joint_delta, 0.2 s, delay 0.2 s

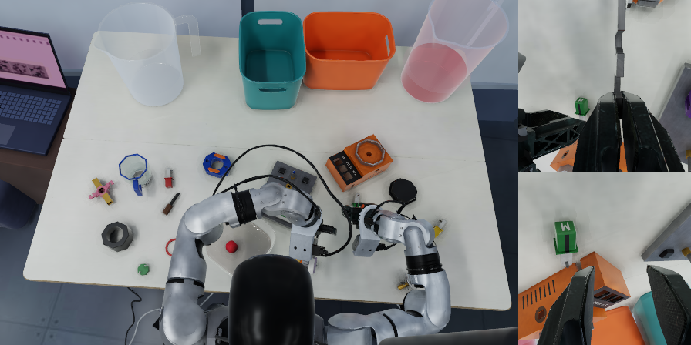R joints -34 -67 8 0 -64 -69 35, 304 -202 75, 47 27 -84, -6 96 27, 35. L joints -95 16 -65 18 10 -32 -72, 236 -110 122, -1 -35 -94, 24 91 -34, 4. Camera -16 21 990, 41 1 -91, 5 -100 1

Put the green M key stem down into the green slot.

R289593663694452503669501 L519470495494452714454496
